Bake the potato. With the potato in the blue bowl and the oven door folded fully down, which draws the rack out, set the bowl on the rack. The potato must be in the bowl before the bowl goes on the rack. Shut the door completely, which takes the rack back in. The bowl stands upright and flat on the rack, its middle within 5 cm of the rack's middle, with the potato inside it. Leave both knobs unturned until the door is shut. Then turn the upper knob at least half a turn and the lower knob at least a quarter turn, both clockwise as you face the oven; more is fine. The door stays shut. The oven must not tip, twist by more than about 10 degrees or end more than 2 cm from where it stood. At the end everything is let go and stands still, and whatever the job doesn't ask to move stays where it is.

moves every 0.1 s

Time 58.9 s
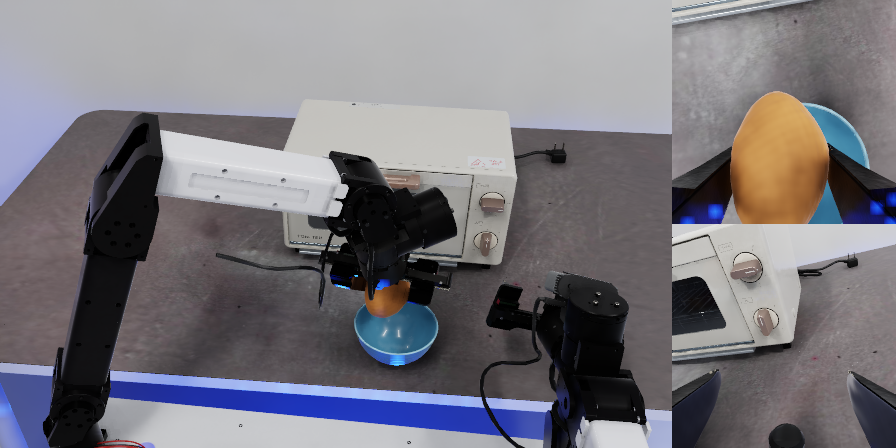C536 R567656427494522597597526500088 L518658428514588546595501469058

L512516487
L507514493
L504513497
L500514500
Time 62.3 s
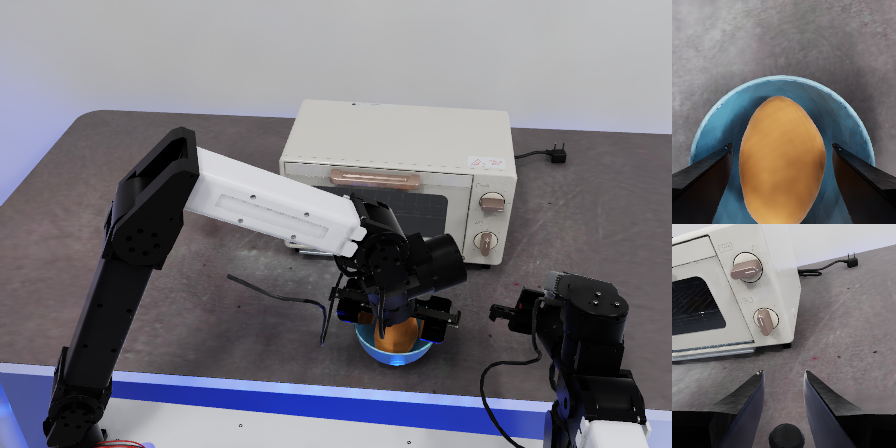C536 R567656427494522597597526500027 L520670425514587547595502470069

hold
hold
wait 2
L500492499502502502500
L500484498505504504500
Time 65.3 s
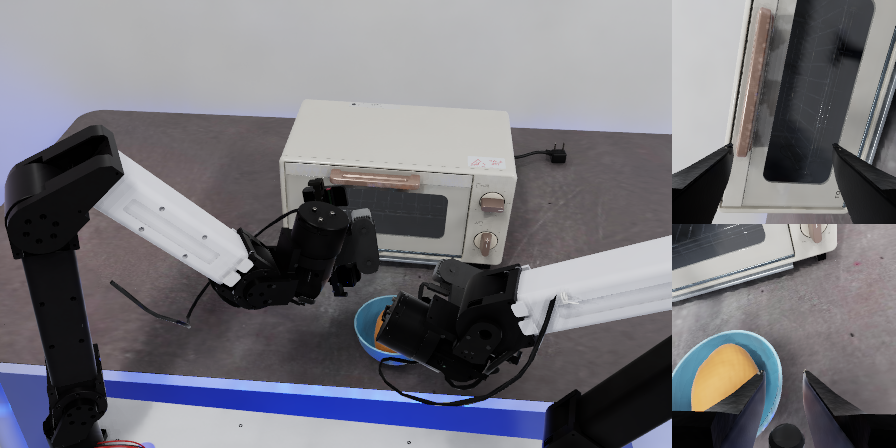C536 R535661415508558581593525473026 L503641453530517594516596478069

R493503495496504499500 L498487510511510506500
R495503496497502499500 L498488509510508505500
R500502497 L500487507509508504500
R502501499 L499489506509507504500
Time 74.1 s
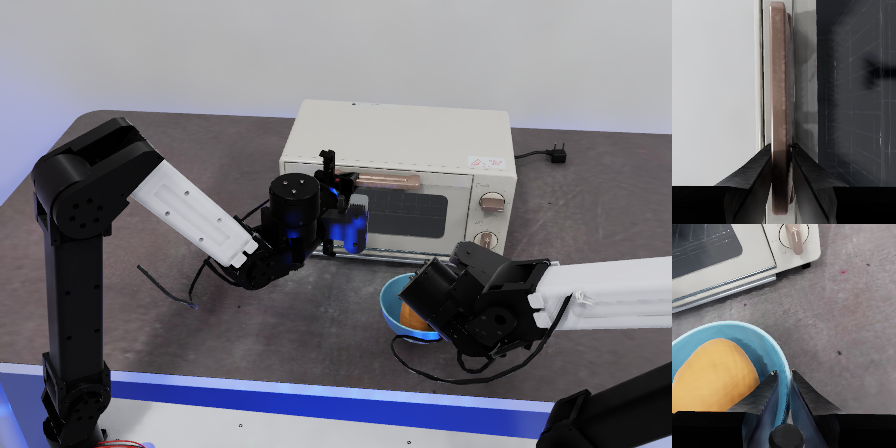C536 R544660422510560579591526468009 L506636468547502588498600499014

R536489501 L496505476503499506490
R536490500 L495508468503499507490
R535490501 L495511466504499508490
R534490501500497498492 L495513467504499508490
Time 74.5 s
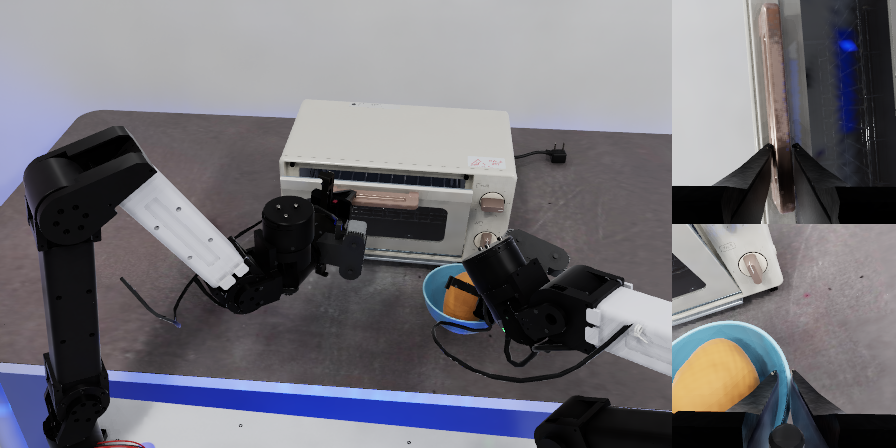C536 R558657422512560579591525467009 L505639458547501588491600503016

R533490501500497499492 L495516468504499509490
R529490501500496499492 L496517471503500509490
R517492501500496499492 L497513478502500507483
R512492502501496500492 L497512482502500506482
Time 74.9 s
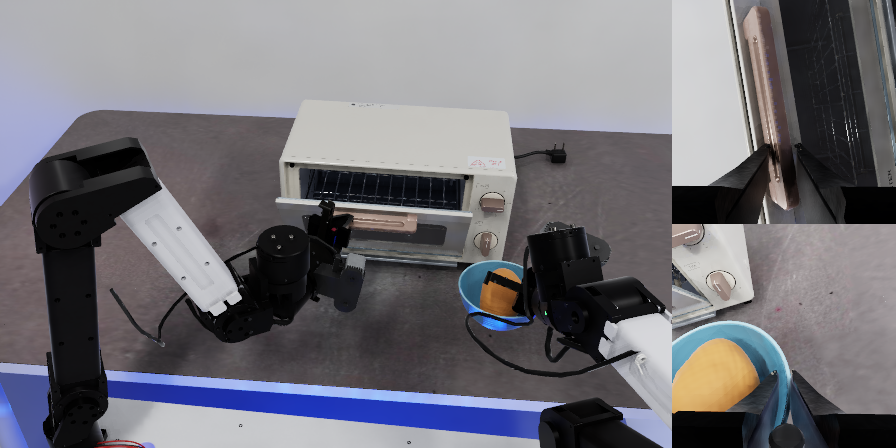C536 R569655422512562578592523467009 L504644450547501588484599507019

R512492502502497501492 L498512484502500505482
R512491502502498501492 L498512485502499505490
R508491503502497500492 L498511487502500505490
R506491503503497500492 L498510488501500505490
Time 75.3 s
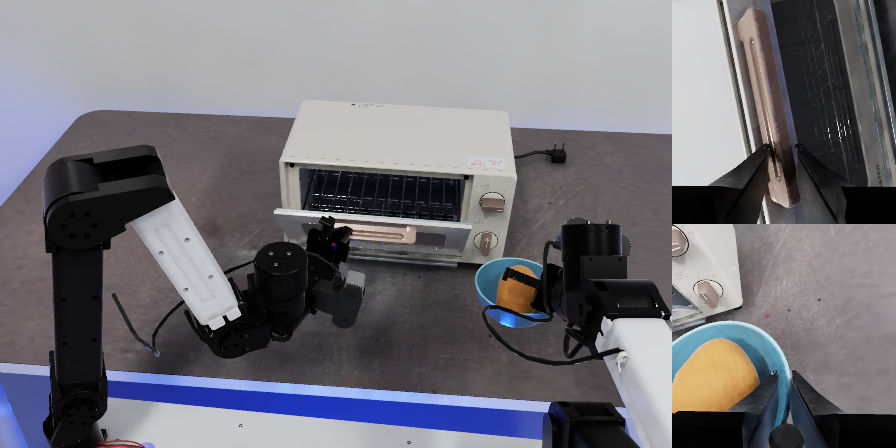C536 R574653422512562578592523468009 L503647447546500589482598509019

R505493503503498500492 L499509490501500505490
R505493503503498500492 L499509490501500504490
R505492504503498500492 L499509490501500504490
R505491504503498500492 L499510490500501505490
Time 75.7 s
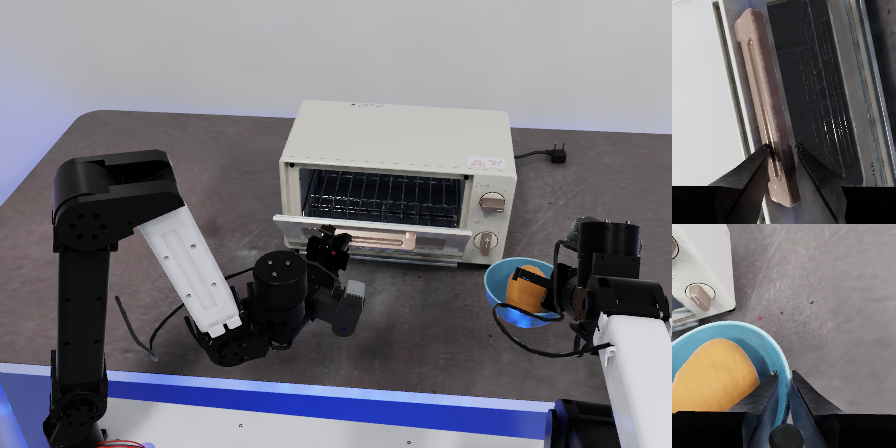C536 R577653421512562578592522468009 L503648445546500589480598510019

R503492504503498500492 L499509491500501505490
R501493504503498500492 L499507493500501504490
R499493504503499501492 L499506494500500504490
R499493504503499501492 L499506494500500504490
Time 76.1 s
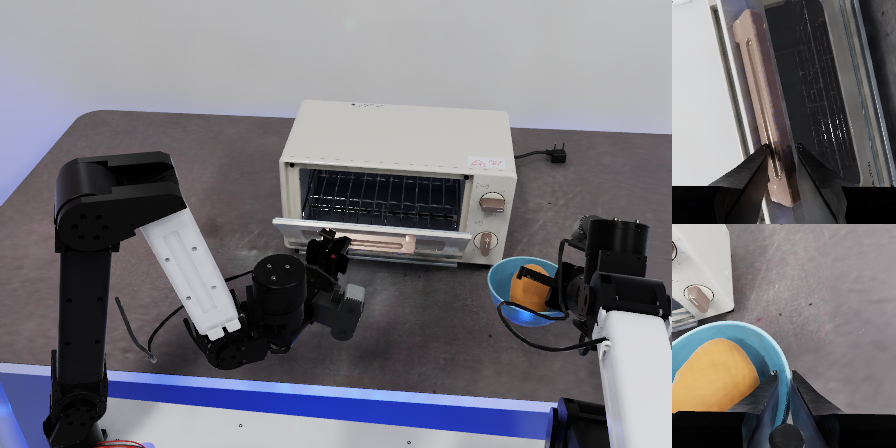C536 R578653422511562578592522469009 L503649444546500589480597511019

R499493503503499500492 L499505495500500503490
R499494503 L499505495500500503490
R498494503 L499505495500501503490
R498494503 L499505495500501503490
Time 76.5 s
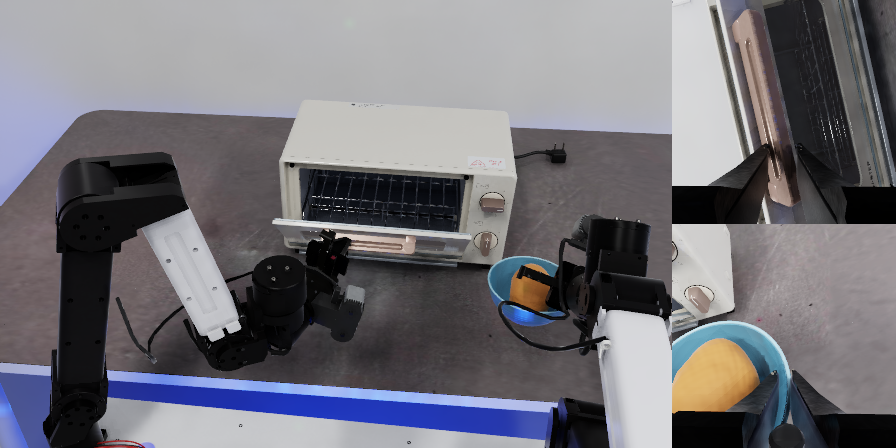C536 R578653422511562578592522469009 L503649444546500589479597511019

R498494503 L499504495500500503490
R499494503 L499504496499500503490
R499494503 L499504496499500503490
R499494503 L500505496499500503490
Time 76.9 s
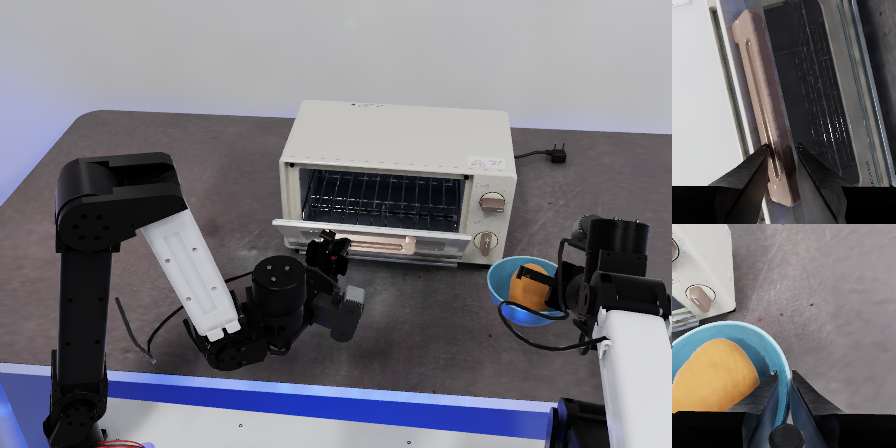C536 R578653422511562578592522469009 L503649444546500589479597511019

R499494503 L499505496500500503490
R499494503 L499504496
R499495503 L500504496
R499495503 L500504496
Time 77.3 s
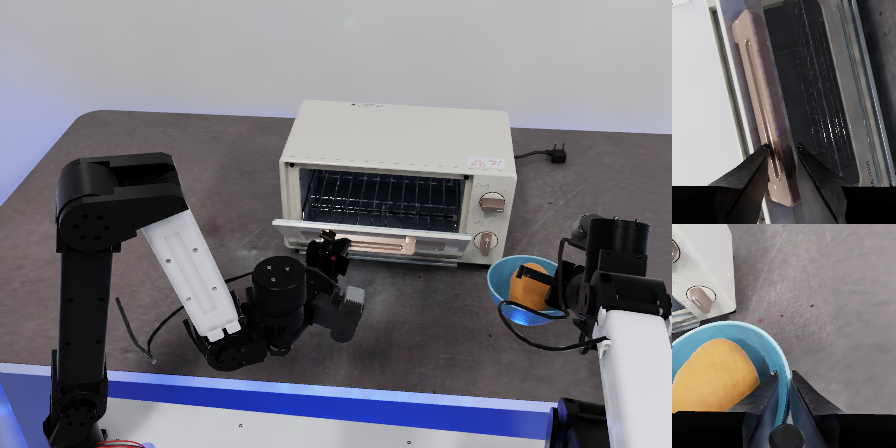C536 R578652422511562578592522469009 L503649444546500589479597511019

R499495502 L500504496
R499495502 L499504496
R499496502 L499504496
R499496502 L499504496
R499496502 L500504496
R499496502 L500504496
R499496502 L500504496
R499496502 L499504496
R500496502 L499504496
R500496502 L500504496
R500497502 L500500497499500503540
R499497501 L500496498499500503540
R499497501 L499497499499500502540
R499498501 L498501501499499502524
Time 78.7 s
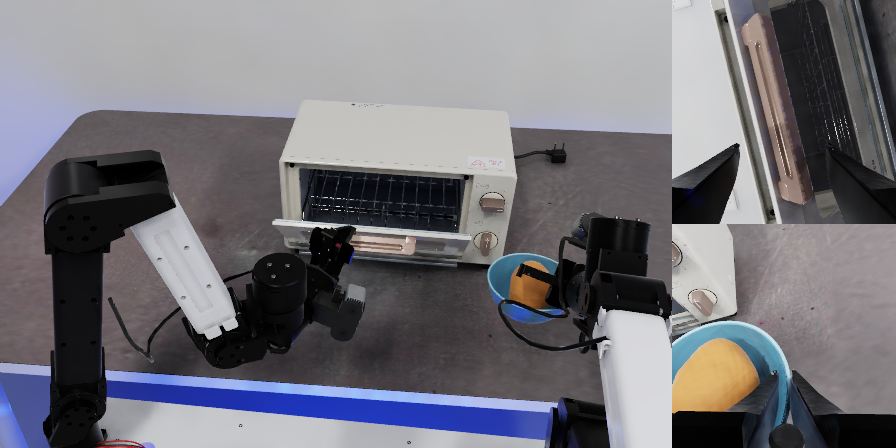C536 R578652422511561579593523470008 L503648443546500589478597511063

R499498501 L501502507497499501510
R499497501 L504500514495500499500
R499497501 L504505513488500498500
R499498501 L503513507482500499500
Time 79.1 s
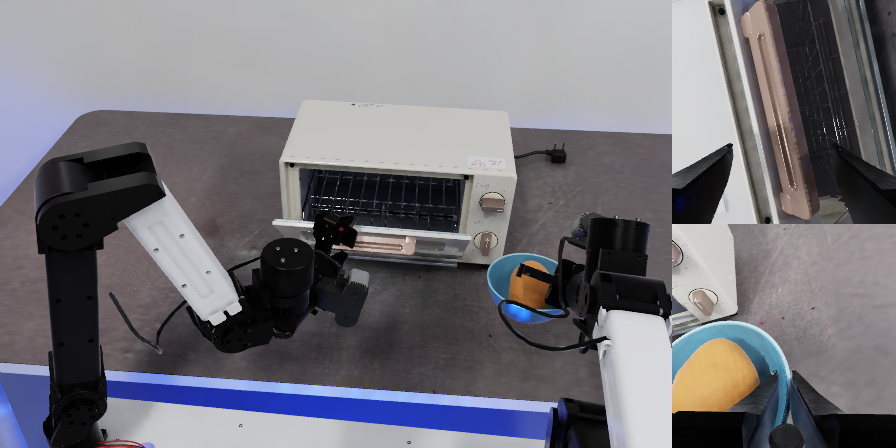C536 R578652422511561579593523470008 L504647447546506589480598503069

R499498501 L501524497478499500500
R500498501 L498531489477498502500
R500497501 L496533486477498503500
R500498501 L495533486477497504500
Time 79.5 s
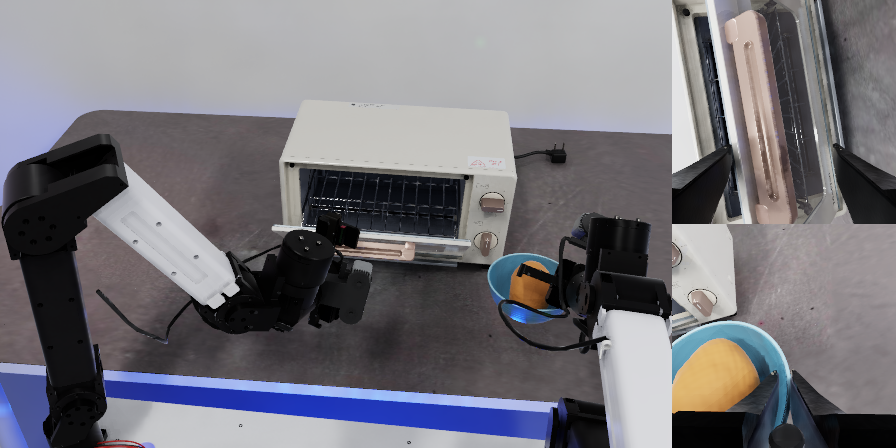C536 R578652422511561579592523469008 L505654445544527585481596479070

R499498501 L494538487476497507500
R499498501 L494538486476498508500
R499498501 L493536487477498508500
R499498501 L491535487478499509500
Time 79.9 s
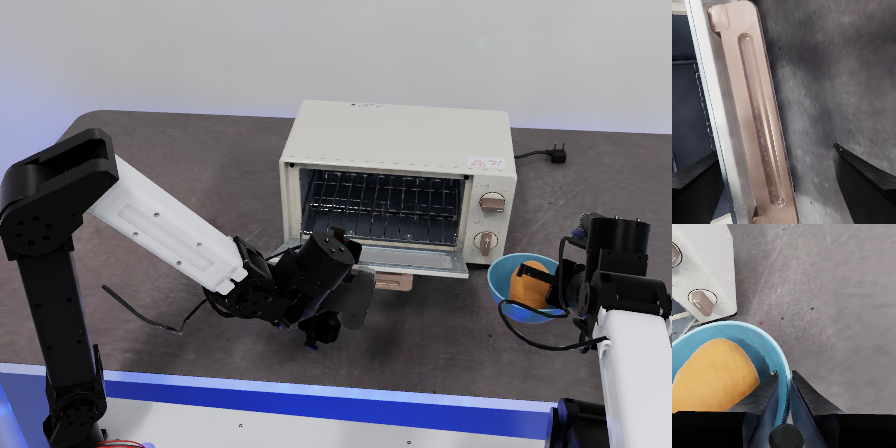C536 R578652422511561579593523470008 L504665441539552576474585454070

R499498501 L481528487484499508500
R500498501 L474520486489499506500
L477512489493499504500
L480507494496499503500
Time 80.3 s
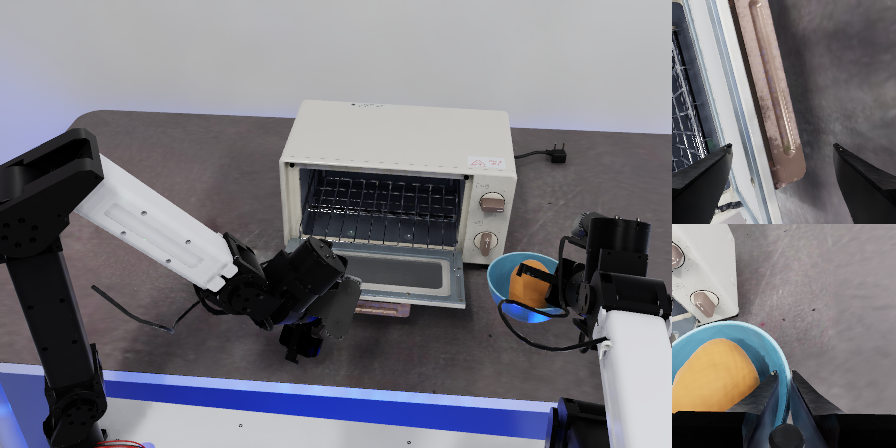C536 R578651422511560579593523470008 L497671437536563569470578445070

L481505497497499502500
L481504499
L484504498
L487504498
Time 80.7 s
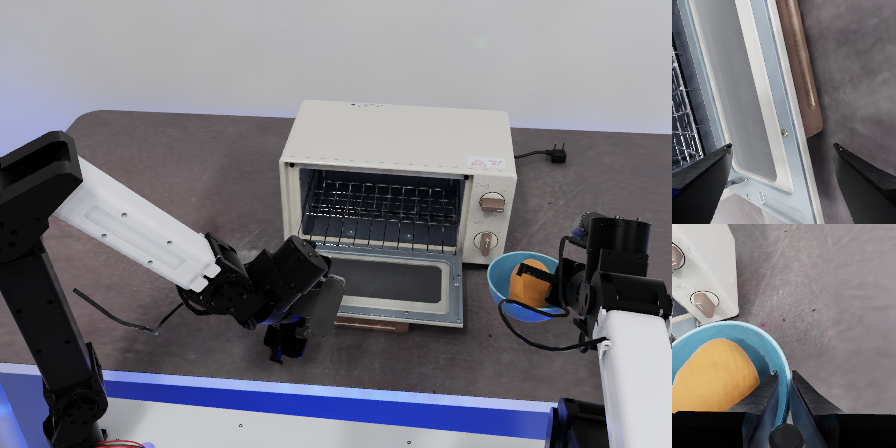C536 R578651422511560579593523470008 L491671437535564568470577443070

L489503498
L490502499
L490502500
L490503500
